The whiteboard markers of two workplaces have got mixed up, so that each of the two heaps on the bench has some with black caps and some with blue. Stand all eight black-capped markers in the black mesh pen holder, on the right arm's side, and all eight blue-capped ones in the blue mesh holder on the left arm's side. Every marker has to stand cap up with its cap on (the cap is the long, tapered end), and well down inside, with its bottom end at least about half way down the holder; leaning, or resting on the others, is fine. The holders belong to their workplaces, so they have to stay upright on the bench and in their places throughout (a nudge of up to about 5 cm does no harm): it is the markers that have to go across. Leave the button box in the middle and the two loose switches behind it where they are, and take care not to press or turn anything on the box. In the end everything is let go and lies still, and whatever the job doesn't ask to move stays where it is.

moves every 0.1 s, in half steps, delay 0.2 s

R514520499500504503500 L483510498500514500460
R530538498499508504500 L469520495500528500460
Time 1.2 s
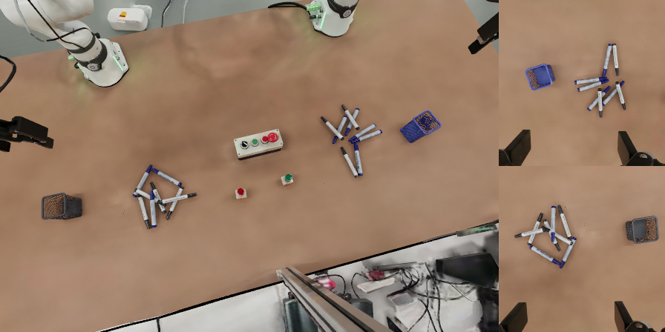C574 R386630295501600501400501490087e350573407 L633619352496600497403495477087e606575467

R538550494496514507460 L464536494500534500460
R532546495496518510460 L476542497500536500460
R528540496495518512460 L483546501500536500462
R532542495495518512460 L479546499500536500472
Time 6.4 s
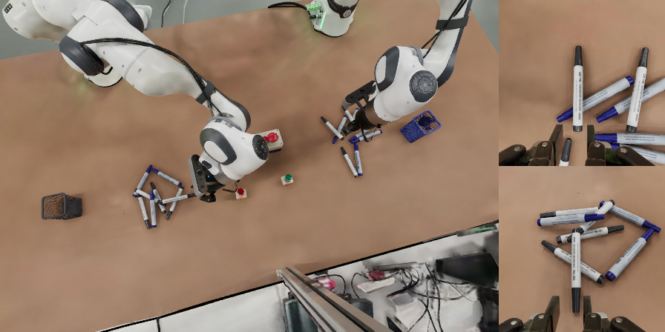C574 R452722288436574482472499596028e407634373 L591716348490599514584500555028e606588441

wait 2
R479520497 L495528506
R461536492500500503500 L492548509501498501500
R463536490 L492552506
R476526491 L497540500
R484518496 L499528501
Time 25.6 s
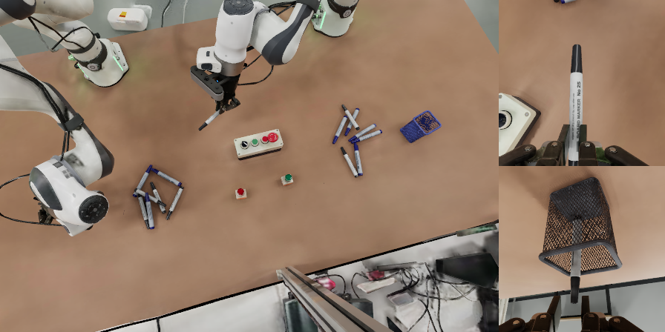C574 R338702277420558512485499401026e361599364 L474699355478595476428501570013e567590448

R558476529516498480500
R559482533516496480500
R556486530516496480500
R556486530515496478500
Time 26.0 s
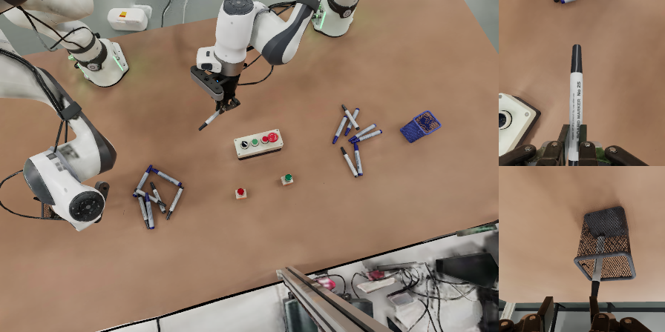C574 R350698283429568517488513402040e361595368 L474699355478595476428501570013e567590448

R559486533515496478500
R558488532513496480500
R559488533513494480500
R559490533515494478500
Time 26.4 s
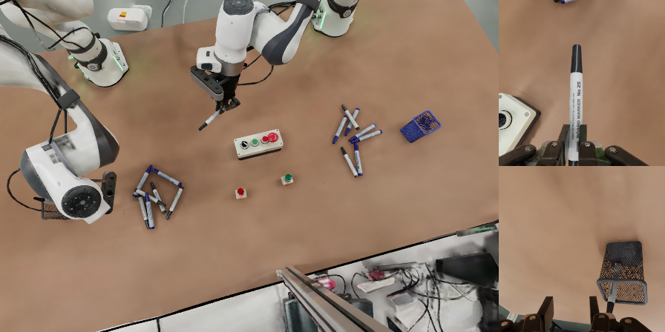C574 R362696289439576522495524403040e361592370 L474699355478595476428501570013e567590448

R556488533513494477500
R558490535512494478500
R561492535510492477500
R559494533510492477500
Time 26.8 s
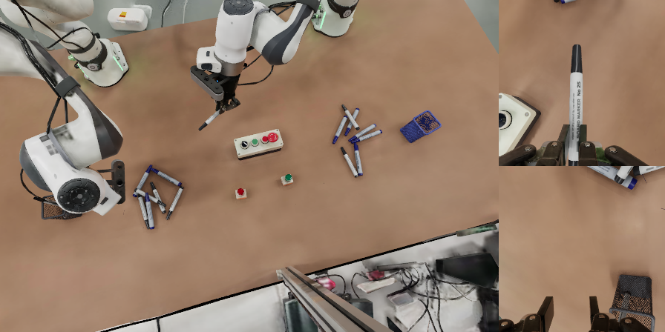C574 R375694295450582527504534406040e360590373 L474699355478595476428501570013e567590448

R556494533510494477500
R556492533510494477500
R558494532509492478500
R561494535508492477500
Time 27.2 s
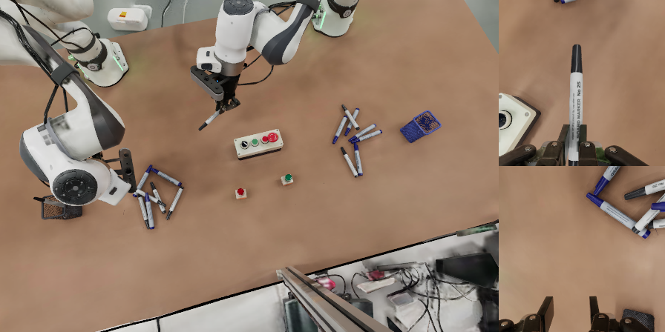C574 R388692302463587532515539409040e360588375 L474699355478595476428501570013e567590448

R561494535508492474500
R556494533506492476500
R555494535508492477500
R562496536506490476500
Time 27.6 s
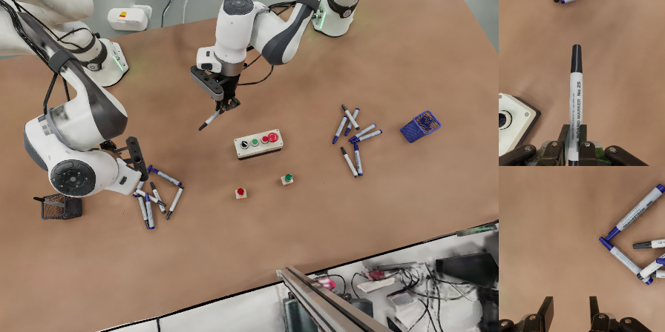C574 R401691308476591535528541413040e360587378 L474699355478595476428501570013e567590448

R558496532506492476500
R556494533505492477500
R559496536505492474500
R558496535503492476500
